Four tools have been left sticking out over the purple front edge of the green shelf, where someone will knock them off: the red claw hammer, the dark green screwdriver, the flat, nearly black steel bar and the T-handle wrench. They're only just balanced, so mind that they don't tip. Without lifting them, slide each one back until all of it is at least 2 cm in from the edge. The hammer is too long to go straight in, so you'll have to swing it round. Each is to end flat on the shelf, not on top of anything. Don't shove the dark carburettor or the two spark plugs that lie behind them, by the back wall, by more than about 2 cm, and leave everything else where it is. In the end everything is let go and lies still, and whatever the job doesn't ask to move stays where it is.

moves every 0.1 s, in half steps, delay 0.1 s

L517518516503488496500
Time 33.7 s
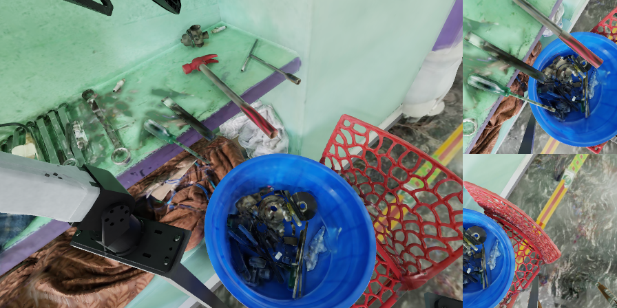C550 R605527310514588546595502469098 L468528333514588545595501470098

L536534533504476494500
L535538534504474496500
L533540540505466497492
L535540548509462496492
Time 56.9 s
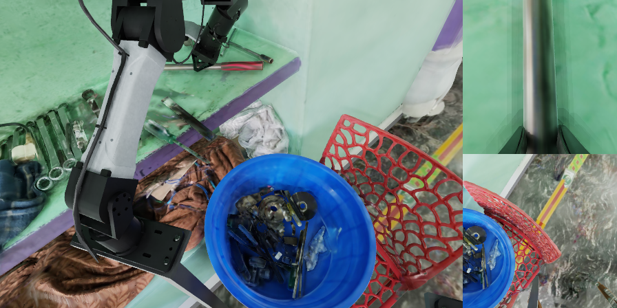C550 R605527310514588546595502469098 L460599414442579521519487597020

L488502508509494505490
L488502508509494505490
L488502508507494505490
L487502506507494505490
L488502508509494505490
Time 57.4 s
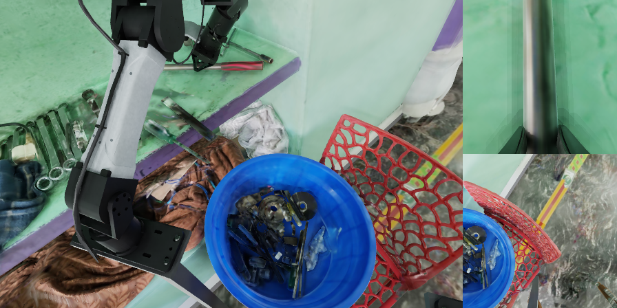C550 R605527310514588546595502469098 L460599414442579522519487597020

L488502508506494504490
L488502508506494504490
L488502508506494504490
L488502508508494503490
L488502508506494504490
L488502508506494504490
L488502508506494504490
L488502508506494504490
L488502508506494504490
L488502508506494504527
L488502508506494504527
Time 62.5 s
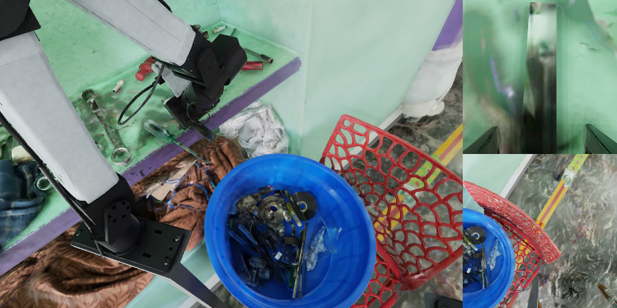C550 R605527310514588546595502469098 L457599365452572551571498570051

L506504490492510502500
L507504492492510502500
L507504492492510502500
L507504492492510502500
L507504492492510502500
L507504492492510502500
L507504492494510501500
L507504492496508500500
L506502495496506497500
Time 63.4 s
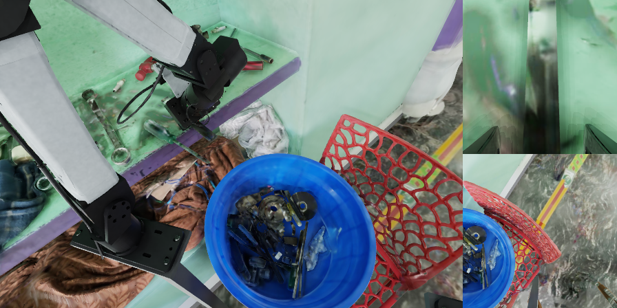C550 R605527310514588546595502469098 L457600364452572550573501568051

L508500498
L509498500
L507498501
L507498501
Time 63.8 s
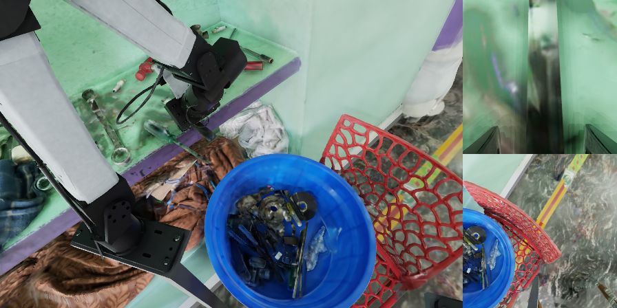C550 R605527310514588546595502469098 L457600364452572550574502567051

L507498501
L506498499
L506498499
L506496499
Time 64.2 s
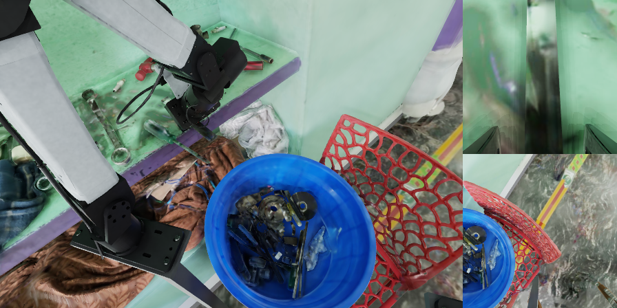C550 R605527310514588546595502469098 L457600364453572550574502567051

L504496500
L505494502
L505504502501500497490
L505514502501500497490
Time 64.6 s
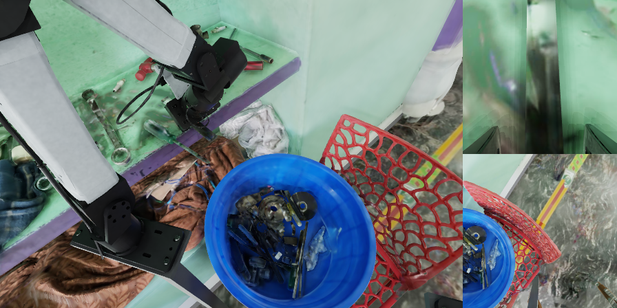C550 R605527310514588546595502469098 L457600364453573550574502567048

L504512500501500497472
L500512496497500499476
L502508495497500499489
L502508495
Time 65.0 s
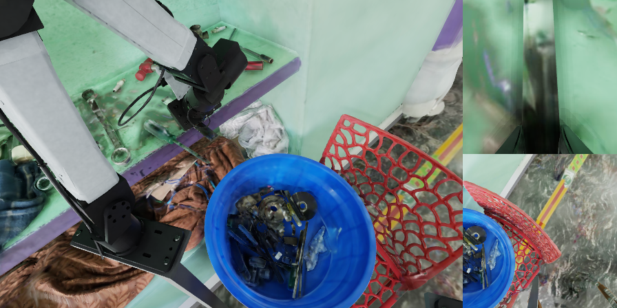C550 R605527310514588546595502469098 L458601364454572551574500567022

L503508496
L502508495
L495498503497500499506
L486490512
L475490526
L464488540
L458486550
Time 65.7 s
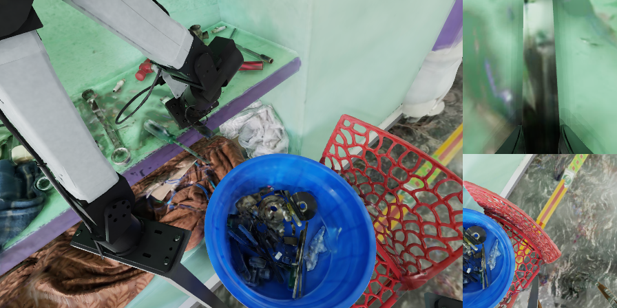C550 R605527310514588546595502469098 L454601367453573550574501568022

L457484553
L459482556
L460480560
L462480563
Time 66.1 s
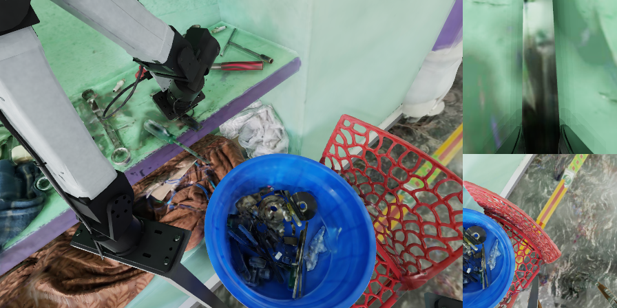C550 R605527310514588546595502469098 L447601372453574549573501568022

L467478565
L480480554
L484480550
L486480549506502499500
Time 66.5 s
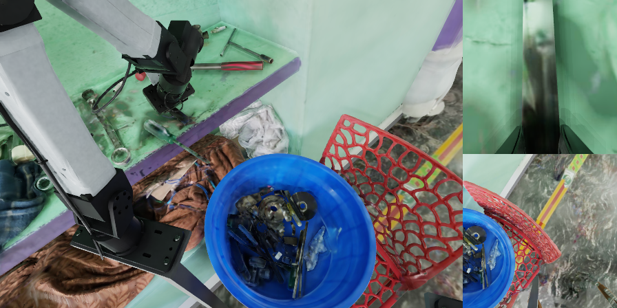C550 R605527310514588546595502469098 L441601378453574548574503567022

L484480548505500497500
L486480545505500497500
L489480541507500496500
L496484533508500498500
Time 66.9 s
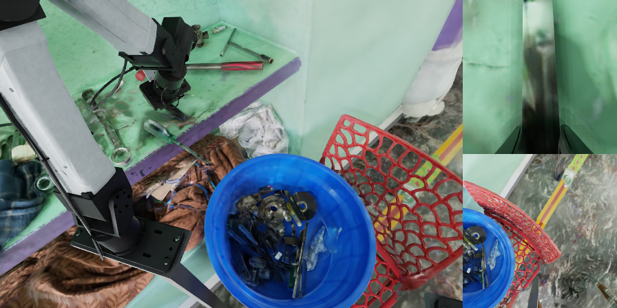C550 R605527310514588546595502469098 L439601382453575548574503567022

L503490525508500498500
L507494519508500498500
L505494515505500497500
L502494513
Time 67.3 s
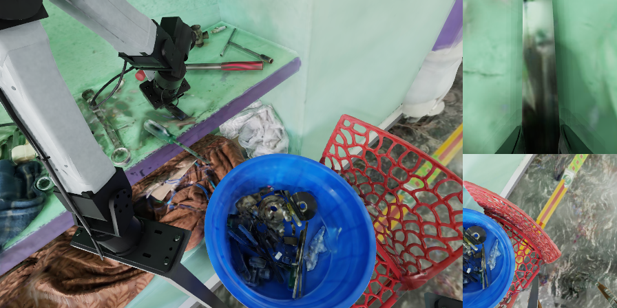C550 R605527310514588546595502469098 L438601383454574549574502567022

L503494510
L501494511
L501494511
L501494511
L501494511
L501494511
L503494510
L503494510
L503494510
L503492510
L503494510
L503494510
L503494510504498498526
L503492510504498498526
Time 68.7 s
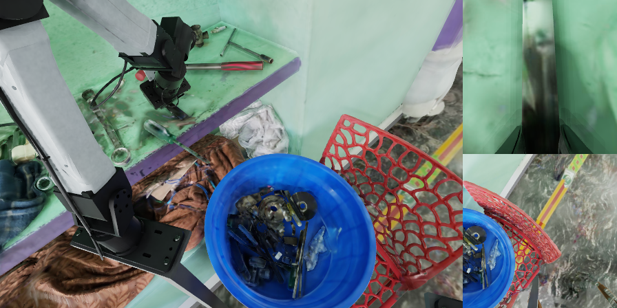C550 R605527310514588546595502469098 L439601383454574549574502567034

L502494508504498498514
L501494506
L501496506
L501496506
L502464513512498496500
L504432518522498494500
L507408514531498491500
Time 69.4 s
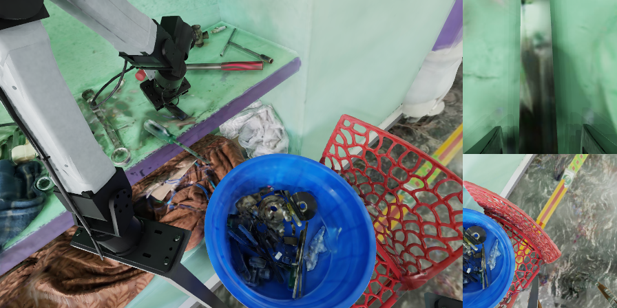C550 R605527310514588546595502469098 L439600384454573550574501567047

L508394507537498489500
L509420469526494489500
L512456429509490491500
L509482422501490493500
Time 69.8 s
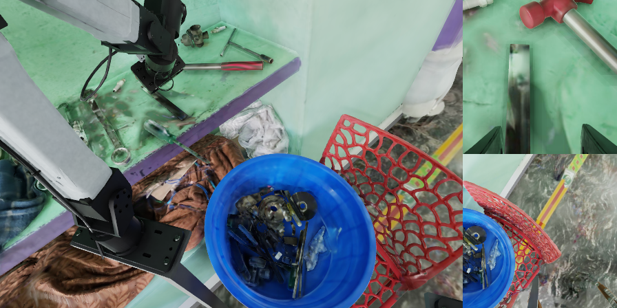C550 R605527310514588546595502469098 L441585383458568560574487566047

L504488422503486492507
L502490414503484492507
L503492407503484492500
L504490409505482493500
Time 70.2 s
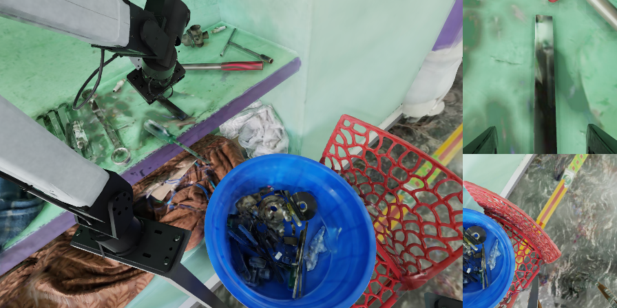C550 R605527310514588546595502469098 L443584372458570557572487569054

L501492408505482493500
L500494413507482492500
L497508426509482491505
L498526436507482492505
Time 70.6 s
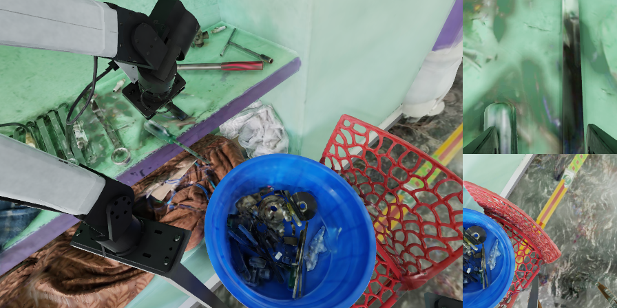C550 R605527310514588546595502469098 L446583357458572555568484572056

L493546454504484496500
L489552472504488498500
L488550484503490501500
L486544485499494503500
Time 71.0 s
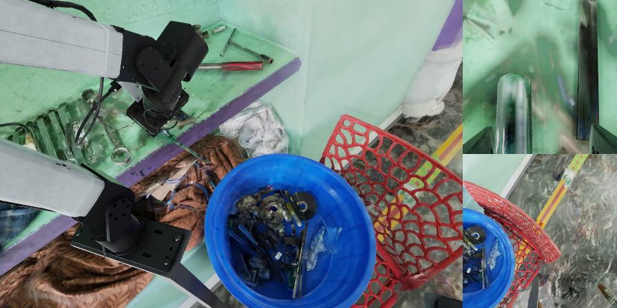C550 R605527310514588546595502469098 L446589353458572555564481575058

L487538487
L487532487
L487530487
L486528485
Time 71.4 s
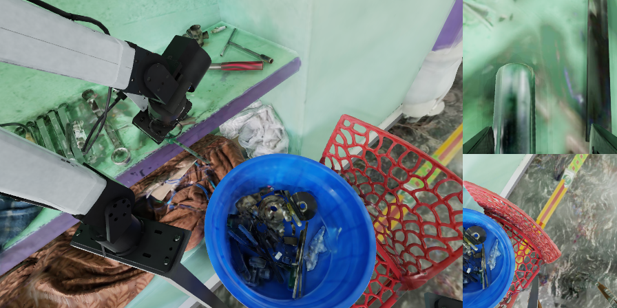C550 R605527310514588546595502469098 L447594353458572555563480575058

L487528487
L486528485
L486524485498496505500
L488520486
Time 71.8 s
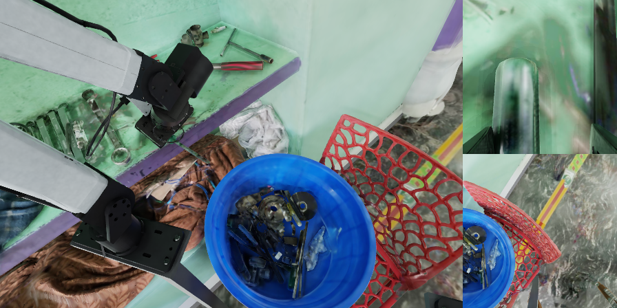C550 R605527310514588546595502469098 L446596353457572555563480575058

L490516485
L490512485
L490510485
L490510485
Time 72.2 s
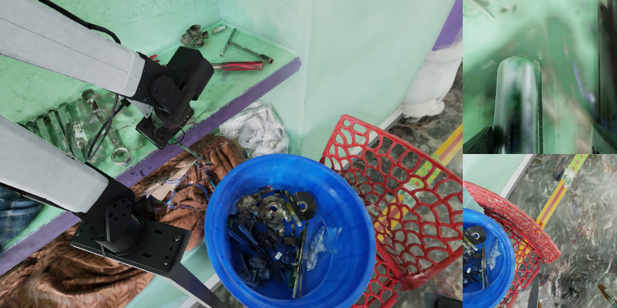C550 R605527310514588546595502469098 L446597353456571555563481575058

L491510487
L490510485
L491510487
L491510487
L490510485
L490510485
L490510485
L491510487
L483518479498498501487
L479524475498500501487
L482520478498500501468
L488508486498500501474
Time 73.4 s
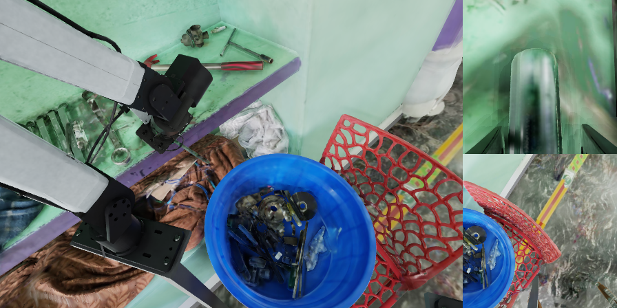C550 R605527310514588546595502469098 L444600351456571554563481576039

L494504492498500501488
L493504490498500501491
L493504490498500501491
L493504490498500501491
L484502499
L475500508
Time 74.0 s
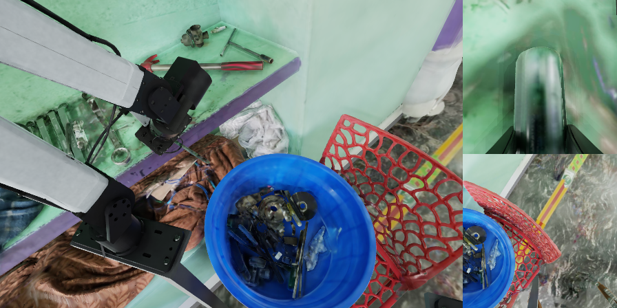C550 R605527310514588546595502469098 L444600351456571555562480576030

L462500528
L456500542495504503490
L452496552493510504490
L450496558489514505490
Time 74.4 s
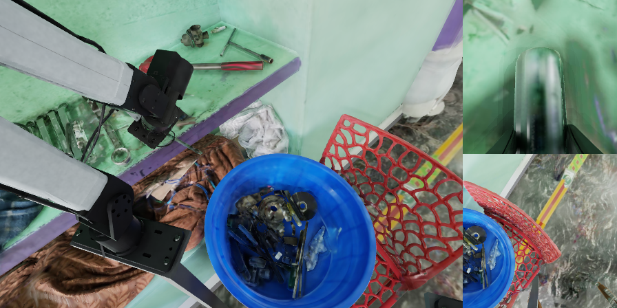C550 R605527310514588546595502469098 L438600357455571555559477578030

L467494552489514505490
L473488562494516505490
L467486574496516502490
L472486565498514501490
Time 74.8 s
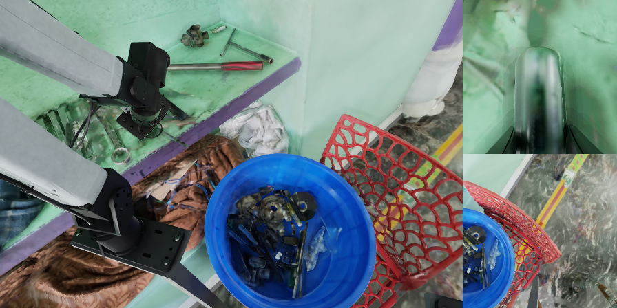C550 R605527310514588546595502469098 L430600364455572554561480577030

L471488568498514501490
L472488570498514501490
L468486571500512500490
L475486563502512499490
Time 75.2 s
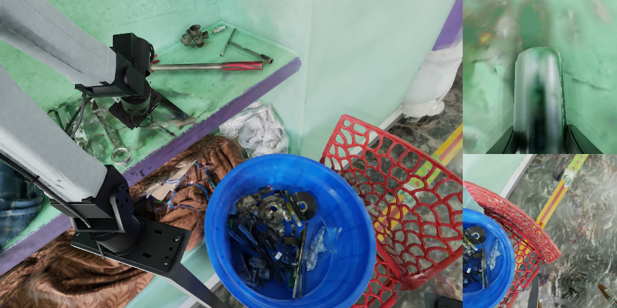C550 R605527310514588546595502469098 L423600373457573553563482576030

L481486556502510499490
L484486550502510499490
L487486546504508500490
L487486542504506500490
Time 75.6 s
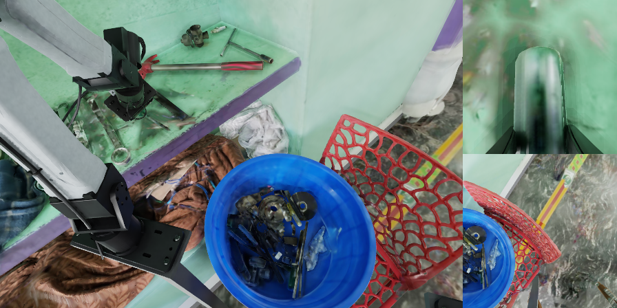C550 R605527310514588546595502469098 L420600378458573554565483574030

L488486539504506500490
L489486537504506500490
L495490527504504500490
L501494520
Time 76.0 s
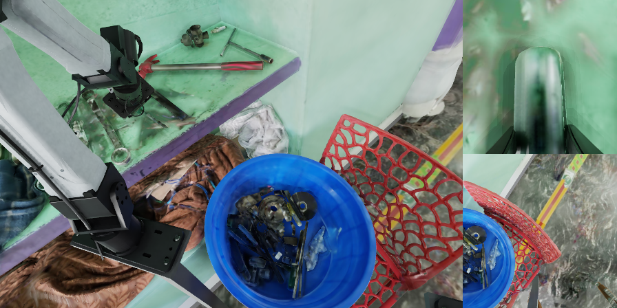C550 R605527310514588546595502469098 L418600381458573554566483573030

L503496516
L503496514
L502496513
L501496511
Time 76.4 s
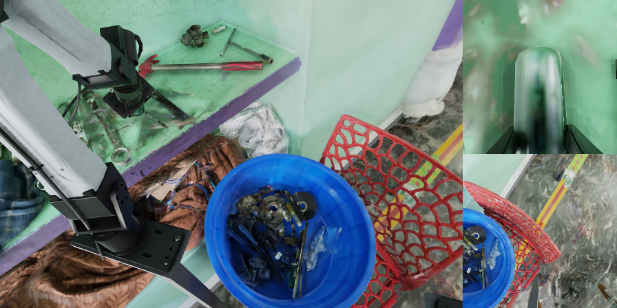C550 R605527310514588546595502469098 L418600381458573555566482573030

L502496513
L502496513
L502496513
L502496513
L501496511
L501496511
L503496510
L503496510
L503496510
L503496510
L503496510502502499525
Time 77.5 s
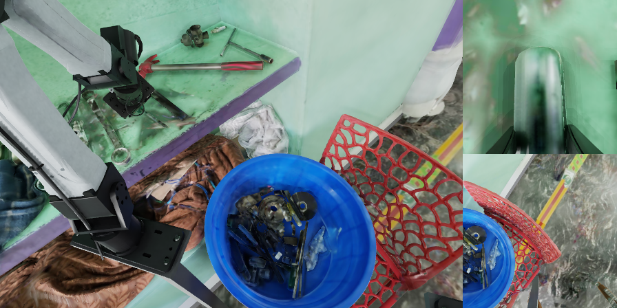C550 R605527310514588546595502469098 L418600382458572555566482573030

L501496511502502499525
L501496506502502499515
hold
hold
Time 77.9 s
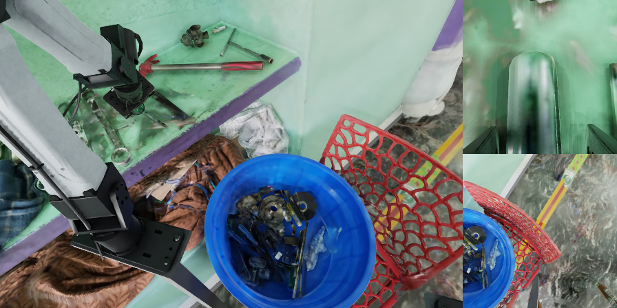C550 R605527310514588546595502469098 L418600383459572556567481572053

hold
L501462506511502499500
L500428513522502500500
L506398517531502500500
L511388513537500502500
L536410496522500500500
L557436481506502499500
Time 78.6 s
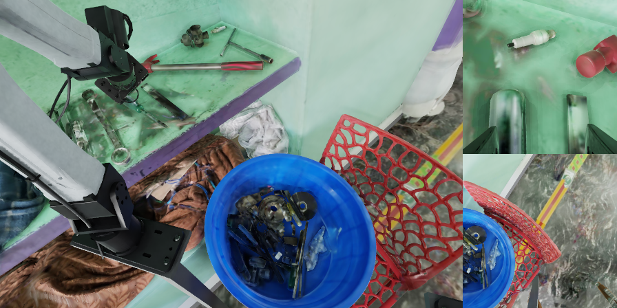C550 R605527310514588546595502469098 L420585386460562568568471567053

L565450474496500497500
L562442481501494497505
L563436482505492497505
L565440479507492496500
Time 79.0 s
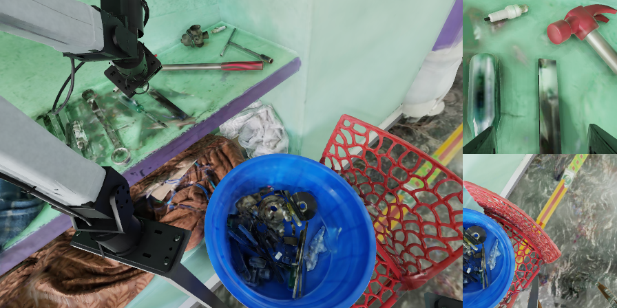C550 R605527310514588546595502469098 L432582381464568564572476565056

L544450485508490498500
L544450485508488498500
L550450480505490497500
L565446477504492496500
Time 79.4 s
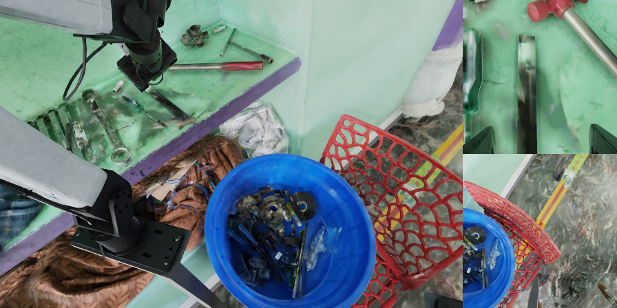C550 R605527310514588546595502469098 L443577378465571562573479565057

L546452484509490496500
L547454486509488496506
L552458479504490498506
L565458477501492497500
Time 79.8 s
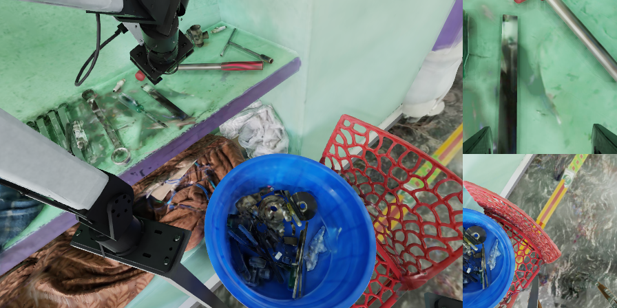C550 R605527310514588546595502469098 L454572374467573560574480565061

L547466486504490496500
L547468486504490496500
L553468481501490497500
L565466479501492497500
